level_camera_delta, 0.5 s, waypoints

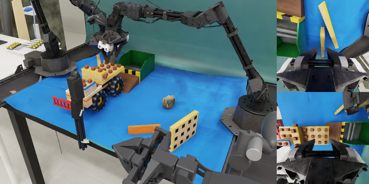R -111 378 923, -23 97 12, 48 0 88, 59. L -156 460 1177, 7 96 25, -97 0 26, 33. Camera 546, 0 51 86, 100 0 0

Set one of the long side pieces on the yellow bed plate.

R500500500500500500501 L499532510500499501499
